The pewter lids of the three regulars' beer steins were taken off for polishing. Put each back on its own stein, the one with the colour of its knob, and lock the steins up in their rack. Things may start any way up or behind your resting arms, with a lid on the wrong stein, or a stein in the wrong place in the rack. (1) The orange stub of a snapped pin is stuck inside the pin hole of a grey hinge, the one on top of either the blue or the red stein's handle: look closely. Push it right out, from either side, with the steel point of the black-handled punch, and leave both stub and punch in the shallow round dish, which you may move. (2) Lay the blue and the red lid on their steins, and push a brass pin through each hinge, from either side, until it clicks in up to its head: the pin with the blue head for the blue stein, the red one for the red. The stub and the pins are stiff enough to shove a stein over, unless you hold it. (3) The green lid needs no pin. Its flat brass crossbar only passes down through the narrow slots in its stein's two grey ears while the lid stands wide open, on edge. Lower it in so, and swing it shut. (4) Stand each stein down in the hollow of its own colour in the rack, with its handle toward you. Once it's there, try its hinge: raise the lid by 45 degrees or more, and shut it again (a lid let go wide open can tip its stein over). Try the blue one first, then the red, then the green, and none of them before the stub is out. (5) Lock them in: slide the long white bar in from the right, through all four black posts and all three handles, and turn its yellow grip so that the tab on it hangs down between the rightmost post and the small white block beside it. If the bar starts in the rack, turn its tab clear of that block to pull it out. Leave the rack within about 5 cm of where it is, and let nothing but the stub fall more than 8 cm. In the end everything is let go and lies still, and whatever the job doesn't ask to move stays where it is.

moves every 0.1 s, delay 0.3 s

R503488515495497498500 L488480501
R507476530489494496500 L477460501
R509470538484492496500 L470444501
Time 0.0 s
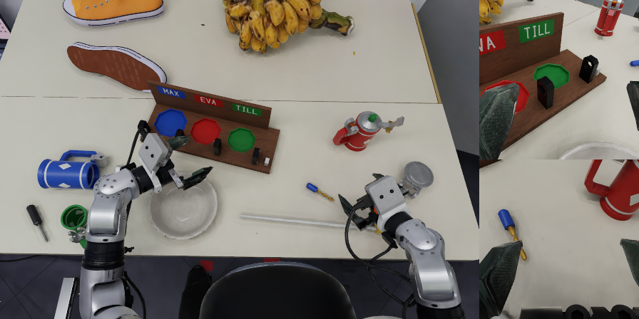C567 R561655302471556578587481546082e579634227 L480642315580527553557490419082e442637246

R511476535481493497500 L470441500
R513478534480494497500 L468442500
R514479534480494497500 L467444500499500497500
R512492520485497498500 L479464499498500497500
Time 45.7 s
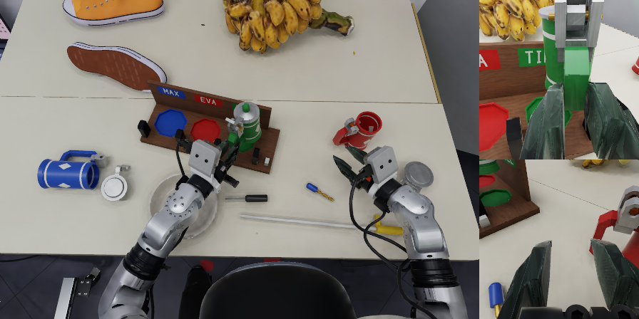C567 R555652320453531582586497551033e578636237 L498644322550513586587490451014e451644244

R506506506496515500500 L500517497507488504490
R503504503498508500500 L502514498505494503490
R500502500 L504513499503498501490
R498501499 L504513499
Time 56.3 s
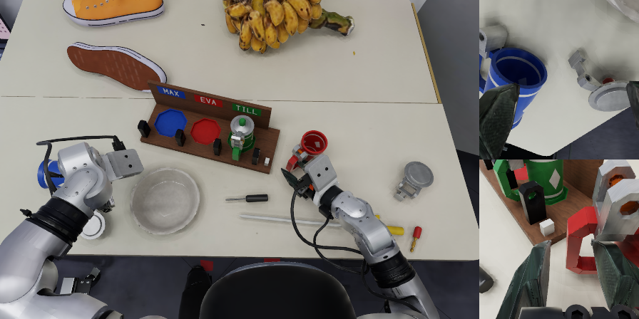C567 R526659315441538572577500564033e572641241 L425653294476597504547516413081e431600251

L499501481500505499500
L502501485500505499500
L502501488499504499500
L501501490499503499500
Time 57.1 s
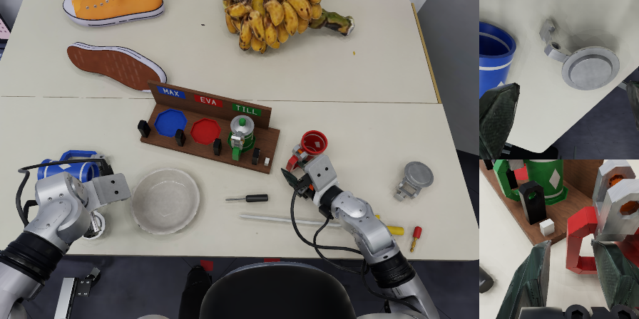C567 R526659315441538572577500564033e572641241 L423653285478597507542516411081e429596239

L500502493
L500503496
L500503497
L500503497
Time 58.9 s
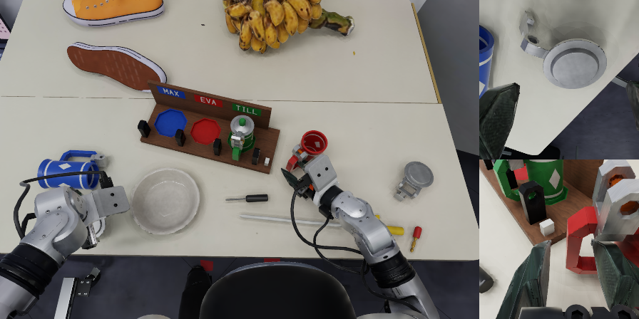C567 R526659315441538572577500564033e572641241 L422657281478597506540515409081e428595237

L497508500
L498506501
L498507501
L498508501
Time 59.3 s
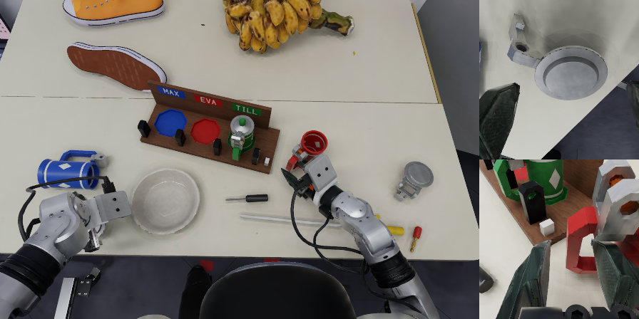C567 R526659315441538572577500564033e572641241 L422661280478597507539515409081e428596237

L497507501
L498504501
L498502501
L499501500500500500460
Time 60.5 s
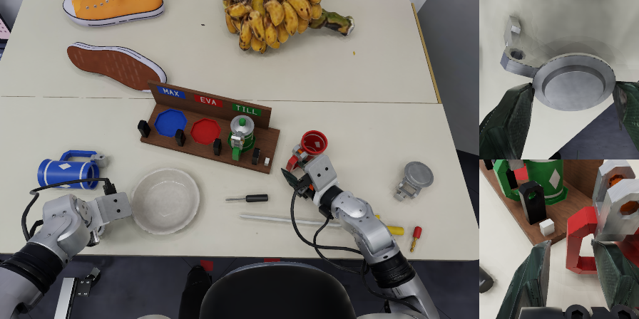C567 R526659315441538572577500564033e573641240 L421664281478597507539516409059e428597238

hold
R508494489 L502485501
R517489478 L503471502500500499490
R512485476499499504510 L513469512502502495490
R503483482498498508510 L522476521504505492490
R500485485497498511505 L528481526505506490490
R497490487496498512500 L530482527506505489490
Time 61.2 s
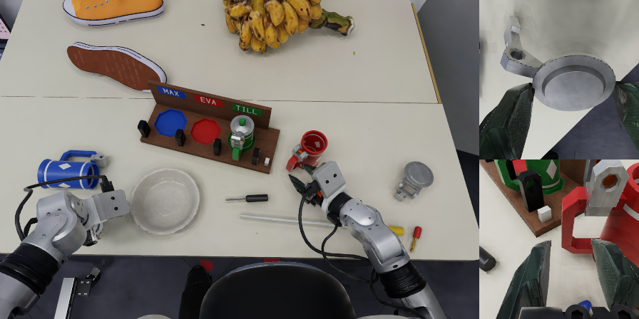C567 R531657309442539572578500563038e575639235 L423657281481598507540514410059e428596238

R494492491495498514500 L531482527505504487490
R491492493495498515500 L532482527505504487490
R493495494495499511500 L523486520504503491490
R494498494495499511500 L524486518505503491490
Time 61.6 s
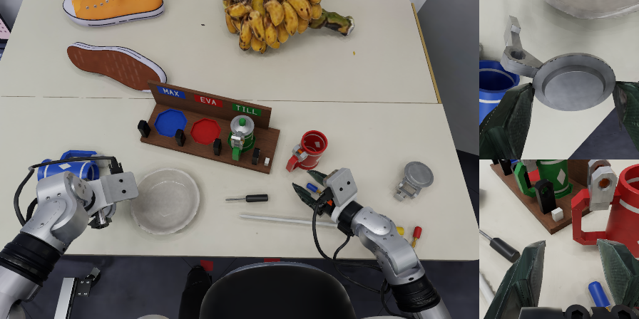C567 R531654305437535569576511564043e577638231 L431653289493599512536514408059e429596240

R493497493494499512500 L528484519506504489490
R491496492493499514500 L535480523507505487490
R494498494495499511500 L525484517505503490490
R493498493495498511500 L527483514506503490490
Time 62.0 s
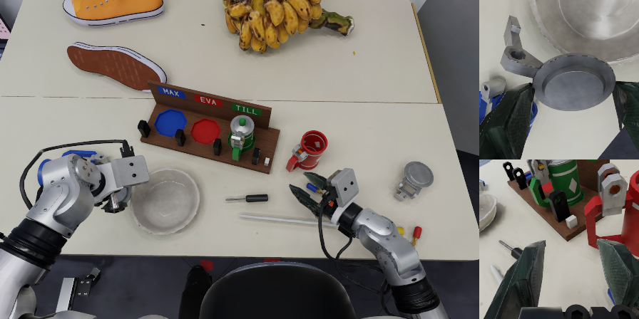C567 R529652303431529566572526564043e576639230 L442648297507598517533514407059e430597245

R493497493494499513500 L531481513507504489490
R491495492494499515500 L539477515508505487490
R493497493495499511500 L530481511507504491490
R494498493495498511500 L530481507507503491490
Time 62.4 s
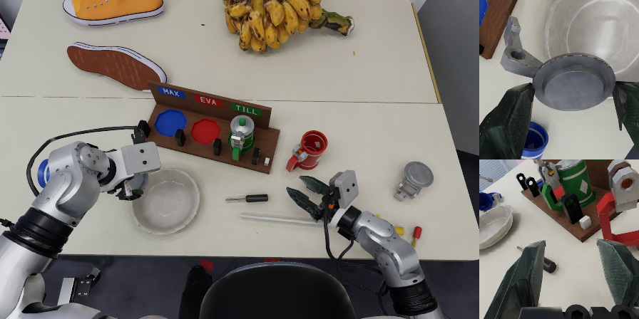C567 R527651301427524564567539563043e574640229 L451644302519596522531515406059e431598248

R493497493494498513500 L534479505508504490490
R492497492493498515500 L542476504509505488490
R493497493494498511500 L532480503508504491490
R492497492494498512500 L532482500509504490490
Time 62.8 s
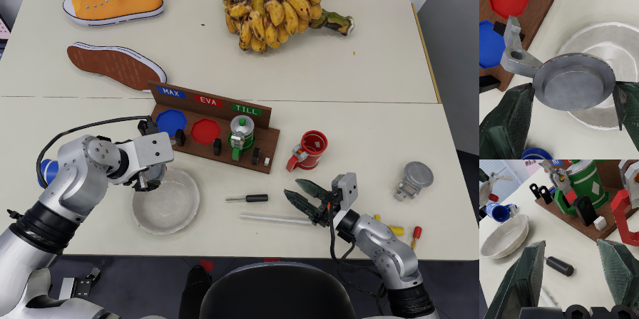C567 R525649299424519562562549561043e573641228 L460640305529592526530518406059e431598250

R491496491493498515500 L536481498510506488490
R491496491493498516500 L537482496510506487490e500509501
R489495490492498518500 L536485496511508486490e498512498
R488494488491497520500 L536486496514509484490
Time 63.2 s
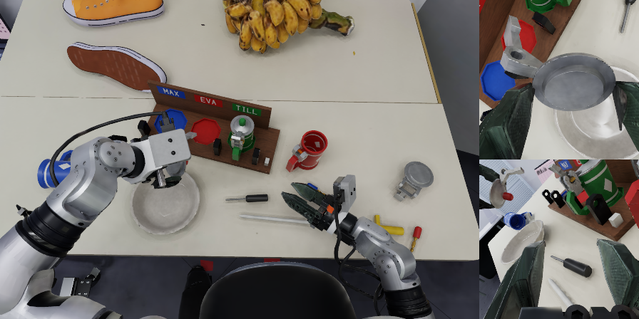C567 R523648297420511559552563558043e572642226 L473634305542584533527523407059e432599251

R486493487490497523500 L535487495516512483490
R485493486489496524500 L533490493516513482490
R485492486489496524500 L528493494517513482490
R485492486489496524500 L526494494517514482490
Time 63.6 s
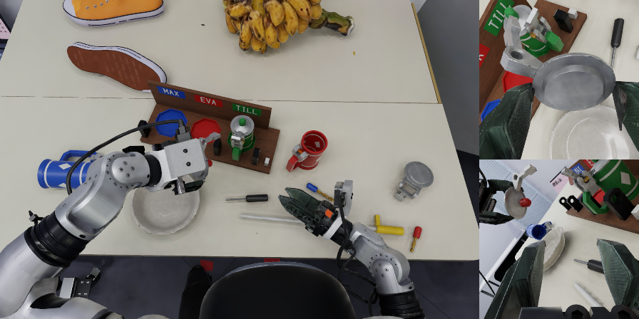C567 R520646294418499558536578552043e569644224 L484634303559572537523529407059e431604249

R489495489493497516500 L521496495518514483490
R493497493496497509500 L519498495518514484490
R496499496498498504500 L516501495518514484490
R496499497498498503500 L516504493517514485490
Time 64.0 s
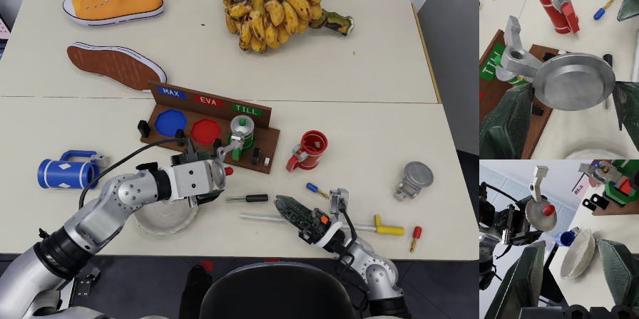C567 R517644291419486557515589543043e565645222 L493636300577552536517539409059e430611246

R496499497499498503500 L513506493515513486490
R496499497499498502500 L511505493513512488490
R497499498 L508504493511510490490
R498499498 L505502495507506495490
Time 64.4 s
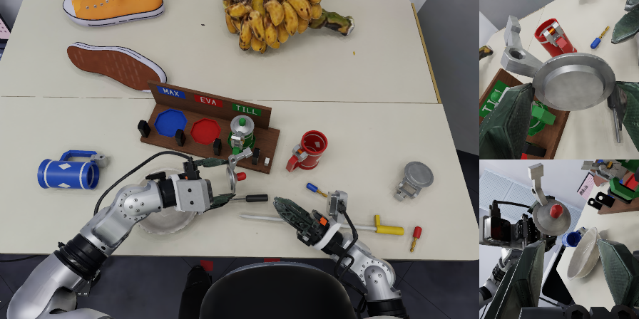C567 R516644290419485556513590542043e565646221 L497638298589533533513550415059e431619244

L504502495506505496490
L506501495506506495490
L506502494506506494490
L506502494506506494490
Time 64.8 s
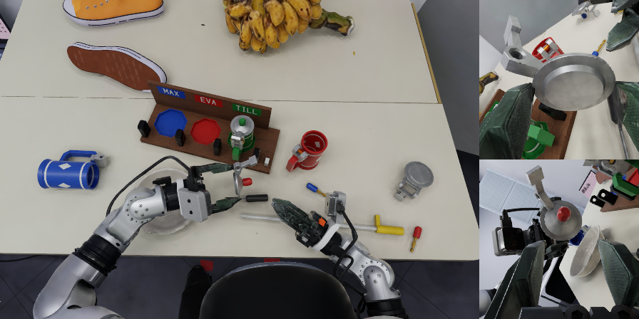C567 R516644290418485555511590541043e565646221 L500641297594521527511558419059e434627245

L506502494506506494490
L505501495504505495490
L502499497503503498490
L501496498502502499490
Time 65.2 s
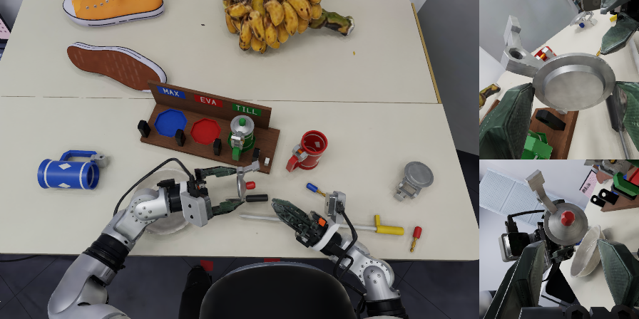C567 R516644289418485555511590542043e565646221 L502643296597512522510562423059e437631246

L502495498
L502495498
L502495498
L502496498
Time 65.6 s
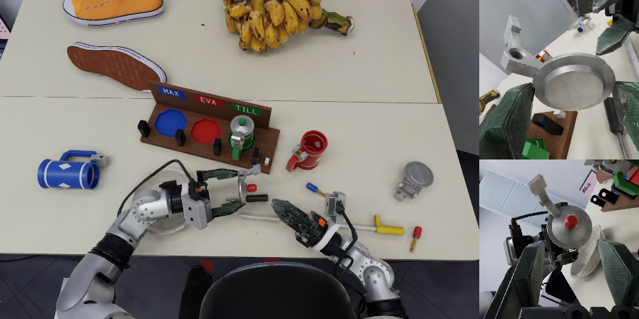C567 R516644289418485555511590542043e565646221 L502644295597511521510563423059e438632247

L502497499
L501498499
hold
hold
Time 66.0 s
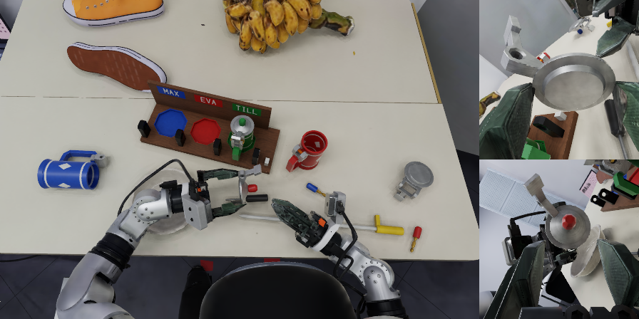C567 R516644289418485555511590542043e565646221 L502643295597510520509564424059e438632247

hold
hold
R493498506500501501500
R487496511500501502500
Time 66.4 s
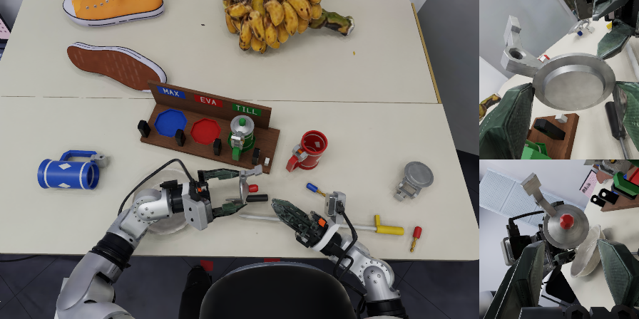C567 R516644289418485555511590542043e564646222 L503643295598510520509564424059e438632247

R488496511
R490499510
R491501509499501500500
R490500509
R493501507
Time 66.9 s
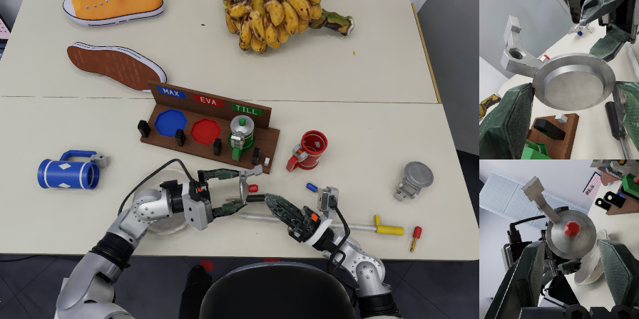C567 R511642292419483555509590542043e562648224 L503643295598510520509564424059e438632247

R494502506
R494501506
R493501507
R493501507
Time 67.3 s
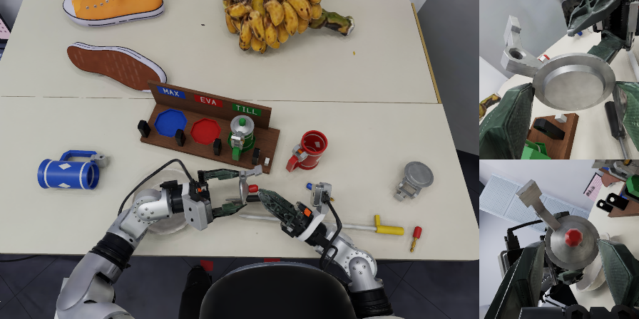C567 R509641294419482556508591541043e560649226 L503643295598510520509564424059e438632247

R495501506
R497501504
R498502502
R499502502501500499460
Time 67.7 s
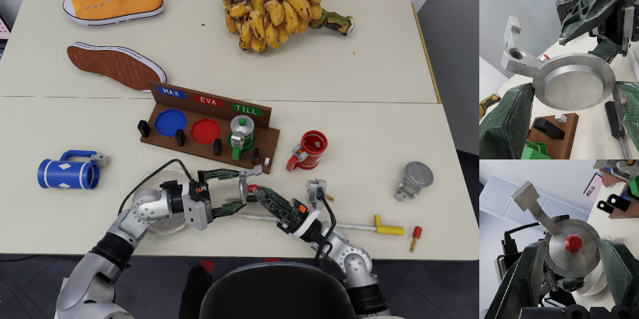C567 R506641296419482556508591541043e559649228 L503643295598510520509564424059e438632247

R499501502501500499460
R499501502501500499472
R500500501500500500486
R500500501500500500486
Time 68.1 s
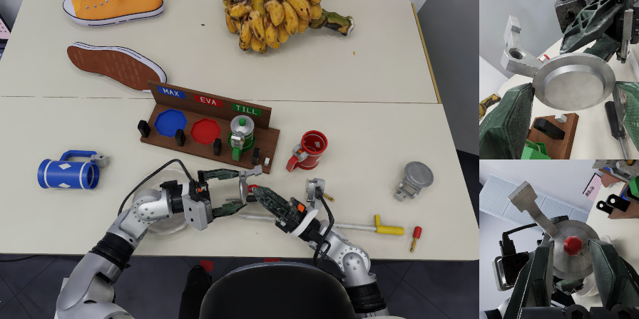C567 R506641296419482556509591541015e558650228 L503643295598510520509564424059e438632247

R500500500500500500486
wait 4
L500500500500500500524
L500500500500500500524
L500500500500500500520
hold
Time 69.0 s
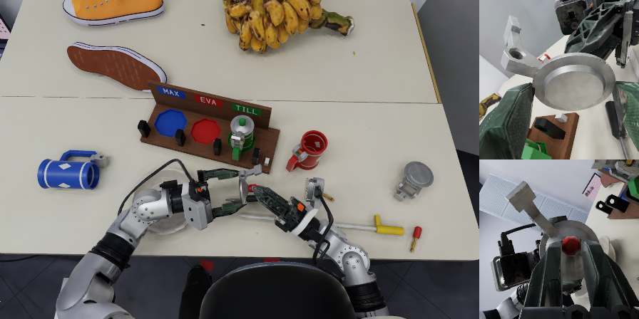C567 R506641296419482556509591541015e558650228 L502643295597510520509564424062e438632247

hold
hold
hold
L494499499
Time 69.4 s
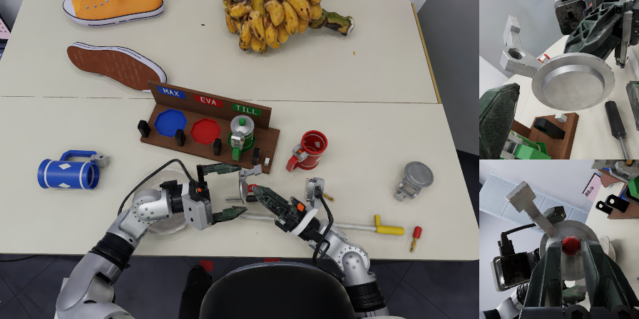C567 R506641296419482556509591541014e558650228 L502643295597510520509564424081e438632246

L488499499
L486498499
L490499501
L491499500
L490500500
L489499501
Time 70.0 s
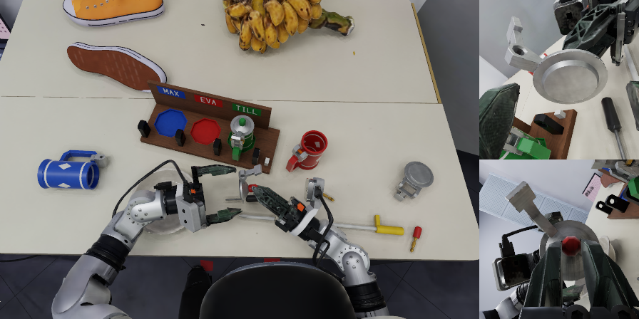C567 R506641296419482556509591541014e558650228 L499643294598510519509564424081e437631246

L490499501
L490499501
L491500501
L494500501
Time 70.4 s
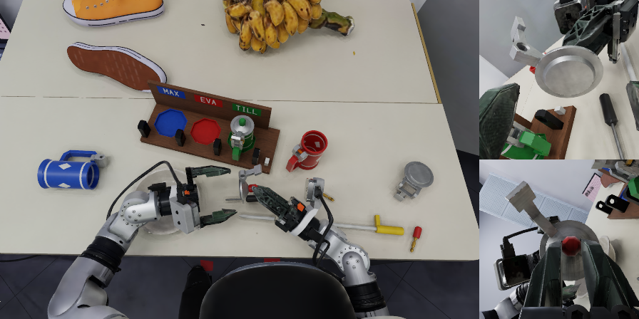C567 R506641296419482556509591541014e558650228 L497642293598509519509564424081e436630245

L496501502
L497501502
L497501502
L498500502
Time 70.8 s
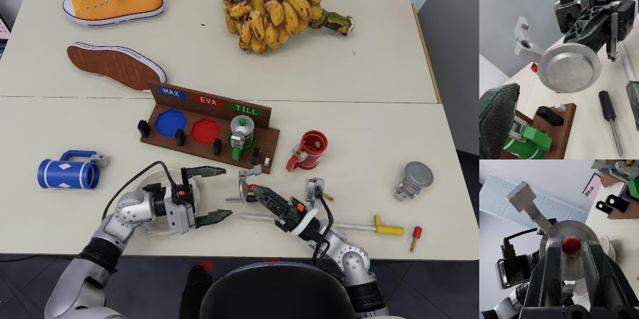C567 R506641296419482556509591541014e558650228 L495642293598509519509564424081e436630244

L498500501
hold
hold
hold
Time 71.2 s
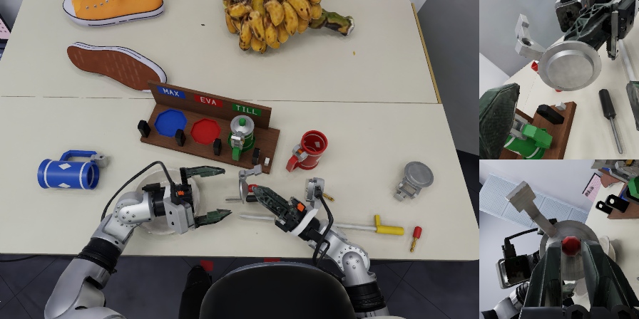C567 R506641296419482556509591541014e558650228 L495642293598509520509564424081e436630244

hold
R509501502500499492490 L500500500
R518502504500498484490 L501500500
R524501504501498480490
R524499505501498480490
R526500505501498480490 L509503504494496500461
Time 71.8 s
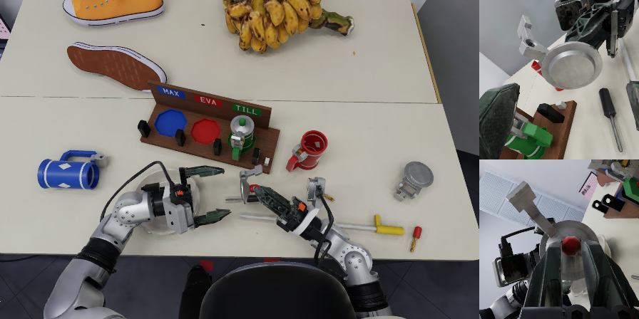C567 R509643297417491555518589542014e562648230 L494642293598510520509564424081e436630244

R527500506500498480490 L518505508488491499461
R529501506500498480490 L523509510483488500475
R531501506501499480490 L525511509482487501494
R534502507501500479490 L525511510482487501500
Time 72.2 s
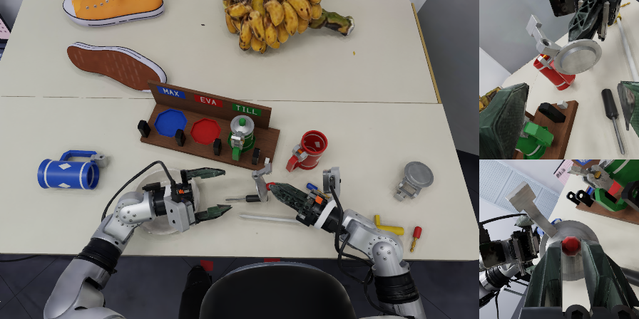C567 R517644298416512552539581544014e571643234 L497642295596509525515559421048e436630244

R536503508501500479490 L525511510482487500500
R538503509501500479490 L526509511482487500500
R540504509501501479490 L525509510482487500500
R542505510502502478490 L525510509481487500500
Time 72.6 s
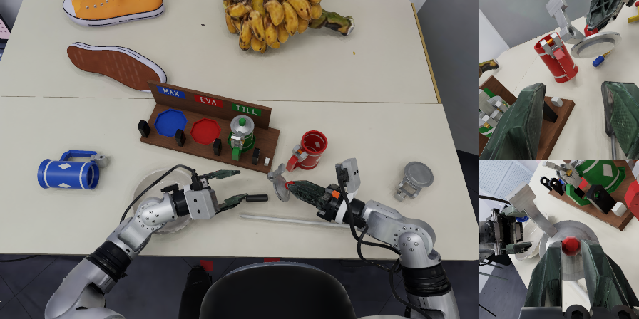C567 R527645299420533549557567547014e579635237 L504645300591515538529541414043e437631245

R543505511502502478490 L525510509481487500500
R544505513503502478490 L525510509482487500500
R545506514502502478490 L524510509482487501500
R545509514502502478490 L524511509482487501500
